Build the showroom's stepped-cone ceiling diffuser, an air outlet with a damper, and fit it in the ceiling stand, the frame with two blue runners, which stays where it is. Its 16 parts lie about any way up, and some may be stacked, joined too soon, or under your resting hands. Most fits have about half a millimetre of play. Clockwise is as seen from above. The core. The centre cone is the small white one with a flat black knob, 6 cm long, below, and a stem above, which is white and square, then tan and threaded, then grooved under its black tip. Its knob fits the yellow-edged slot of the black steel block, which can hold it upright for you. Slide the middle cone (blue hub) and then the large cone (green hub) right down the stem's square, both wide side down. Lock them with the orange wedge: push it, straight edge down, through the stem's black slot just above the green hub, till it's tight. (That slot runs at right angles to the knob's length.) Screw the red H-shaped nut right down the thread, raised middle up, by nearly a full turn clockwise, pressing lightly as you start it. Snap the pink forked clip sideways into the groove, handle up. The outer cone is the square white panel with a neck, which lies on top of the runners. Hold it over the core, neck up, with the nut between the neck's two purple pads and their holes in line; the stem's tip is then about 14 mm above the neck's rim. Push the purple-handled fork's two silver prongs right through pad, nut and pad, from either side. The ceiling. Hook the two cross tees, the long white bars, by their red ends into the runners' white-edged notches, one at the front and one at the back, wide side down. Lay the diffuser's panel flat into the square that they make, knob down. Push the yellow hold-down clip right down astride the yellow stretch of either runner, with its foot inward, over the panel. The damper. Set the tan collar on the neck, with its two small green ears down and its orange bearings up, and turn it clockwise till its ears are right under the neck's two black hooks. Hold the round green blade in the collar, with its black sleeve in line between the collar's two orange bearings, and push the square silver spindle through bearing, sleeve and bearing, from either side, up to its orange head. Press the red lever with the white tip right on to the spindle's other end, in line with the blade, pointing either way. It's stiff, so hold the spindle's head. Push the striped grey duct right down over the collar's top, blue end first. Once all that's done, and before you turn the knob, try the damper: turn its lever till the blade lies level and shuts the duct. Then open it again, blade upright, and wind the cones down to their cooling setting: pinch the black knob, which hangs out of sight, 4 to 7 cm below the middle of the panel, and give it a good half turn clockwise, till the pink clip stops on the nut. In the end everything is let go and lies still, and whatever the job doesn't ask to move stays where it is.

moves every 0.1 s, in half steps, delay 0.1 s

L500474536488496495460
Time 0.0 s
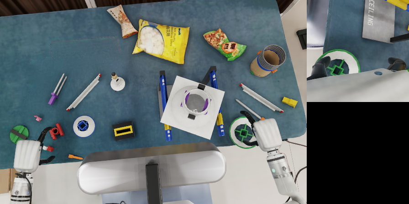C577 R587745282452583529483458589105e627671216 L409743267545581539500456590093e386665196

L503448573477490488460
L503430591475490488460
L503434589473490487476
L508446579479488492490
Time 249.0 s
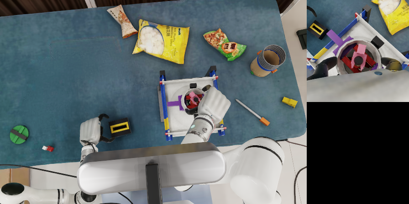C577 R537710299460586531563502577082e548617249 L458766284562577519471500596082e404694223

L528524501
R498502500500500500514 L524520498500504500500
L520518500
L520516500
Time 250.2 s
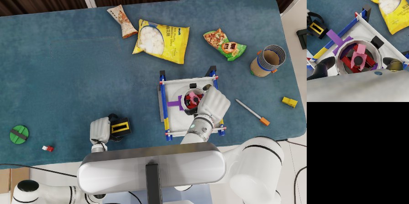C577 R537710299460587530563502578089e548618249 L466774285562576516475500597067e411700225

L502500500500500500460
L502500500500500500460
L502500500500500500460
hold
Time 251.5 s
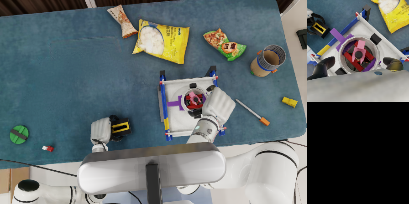C577 R541702297462588529563502578089e556613245 L467774284562577516475500597068e411700225

R540446506495500491500 L513498491
R551462509493500493460 L513498491
R565476510489500493460 L511498491500504498490
R569480513487500493469 L513498489
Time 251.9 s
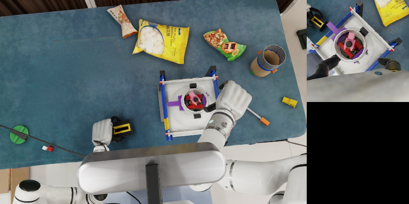C577 R552694298468592522562503579052e568609240 L468774282562577515477500597068e411700225

R567488515487498493488 L511500493
R569496513486498495500 L509500495
R573500511484500494500 L509500493
R573498513484500494500 L507500495
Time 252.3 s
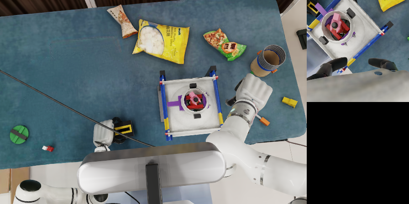C577 R566693300473596510560509579039e580608236 L469774282563577515478500597068e411701224

R571498513484500494500 L505500494
R573500513485500492500 L504500496
R573502513485500492500 L504500496
R573500511484500494500 L504500496
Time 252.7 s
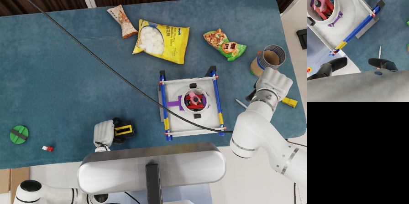C577 R581693302479598497560515579039e587609233 L469774281563577515478500597068e412701224

R571500511484500494500 L504500496
R571506511485500492500 L504500496500502500514
R571510511485500492500 L504500496
R571512511485500492500
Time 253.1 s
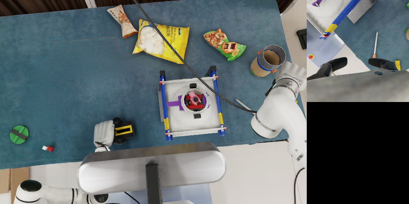C577 R596693305485598485559521578039e591611233 L470774281563577514478500598068e412701224

R565522510487498491500 L500502498500500500516
R561534510487498489500 L498502498500500500516
R561538510487496489500 L498502500500500500509
R555546511491496487500 L496502502
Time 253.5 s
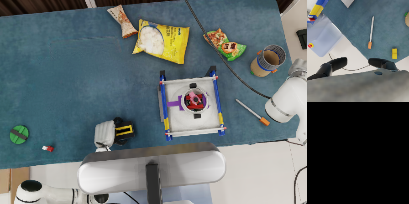C577 R609699307492597476559524577039e592614238 L471774281563576514479500598081e412701224

R549554511493496487500 L496502502
R543560510493494487500 L496500502
R537562510497496486500 L494500501
R531566509497494486500 L494500501
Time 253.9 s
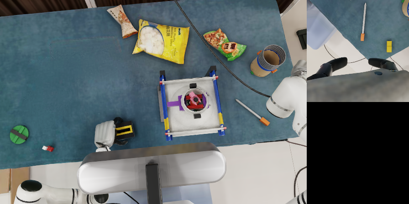C577 R618710310501597474560520577039e592619244 L471774281563576514479500598081e412701224

R529570507495492485500 L496500502
R529568507497494486500 L486488499
R527568507497494486500 L474476495
R527568507497492486500 L464470496
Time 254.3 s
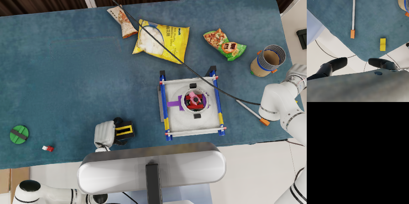C577 R623724312511596473558516580039e591628253 L469772280564576513479500598081e410699224

R529566507497494486500 L464470496
R529566507497494486500 L464470496
R529568507499494486500 L464470496
R529568507497494486500 L476482500
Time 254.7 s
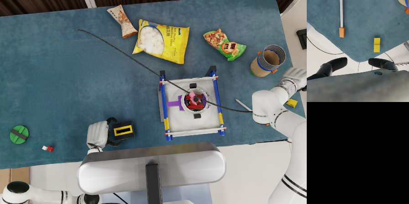C577 R628738314520594473556511582039e591640260 L464765279564576514479500598081e405694224

R529568507497494486500 L486496501
R527568509499494486500 L492502499
R529568507499494486500 L494502501
R527568507499494486500 L494500501
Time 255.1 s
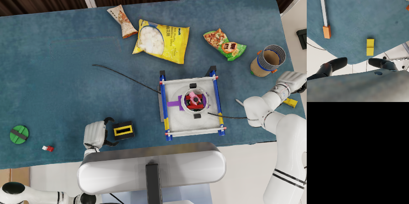C577 R634752316530592474554506584039e590655264 L463765279563576514479500598081e403693223

R525562507497494488500 L494500501
R514540503499496492500 L494500501
R512532503499498494500 L496500502
R514532505499498492500 L496500502
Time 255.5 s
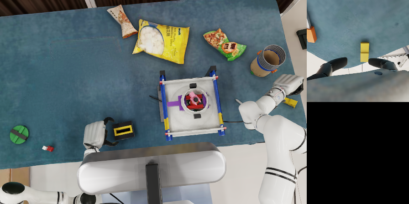C577 R638761317537589474553503585039e589668265 L463765279563576514479500598082e403692223

R510534501499496494500
R506528501
R508522503500498496500
R506518503
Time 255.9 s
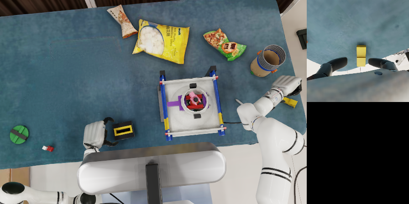C577 R641766318540588475552501586039e588675265 L463765279563576514479500598082e403692223

R502516500498498496500
R504512502
R504514502
R504516500500498498500
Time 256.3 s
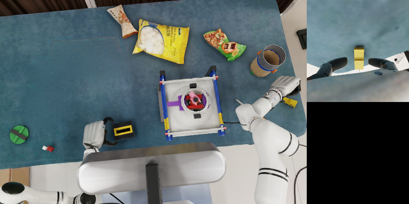C577 R642769318541587475551500586039e587679264 L462765279563576514479500598082e403692223

R502512500
R500506500
hold
hold
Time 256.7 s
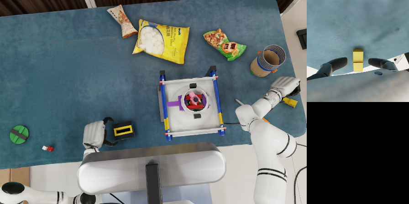C577 R642770318542587475551500586039e587682263 L462765279563576514479500598082e403692223

hold
R509518495
R517538488
R516542483
R511532489
